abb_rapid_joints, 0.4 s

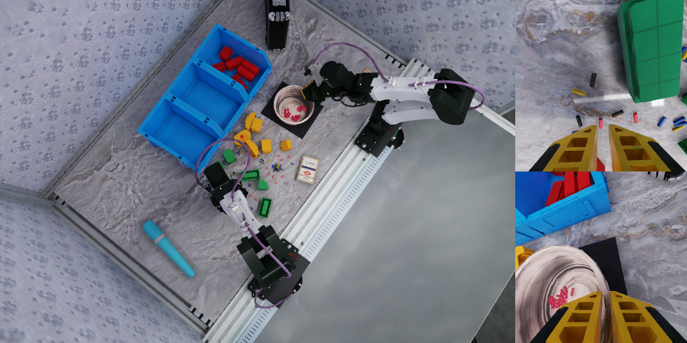R joints 12 60 19 -5 -2 24, 274 -238 65, 67 18 -72, -6 -95 -30, 6. L joints -22 91 49 -45 0 -16, 241 212 27, 3 -2 -100, -7 -100 2, 10. Camera 87 285 1290, 11 -16 -98, -79 -61 1
T_ROB_R: MoveAbsJ [12.0,59.8,19.5,-4.7,-2.3,23.7], vmax, fine, tool0;
T_ROB_R: g_MoveTo 6.3;
T_ROB_L: MoveAbsJ [-21.6,90.8,49.1,-45.2,0.2,-16.4], vmax, fine, tool0;
T_ROB_L: g_MoveTo 9.6;

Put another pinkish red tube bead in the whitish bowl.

T_ROB_R: g_MoveTo 1.7;
T_ROB_L: MoveAbsJ [-21.8,93.9,49.1,-45.1,0.2,-15.9], vmax, fine, tool0;
T_ROB_L: g_MoveTo 8.6;
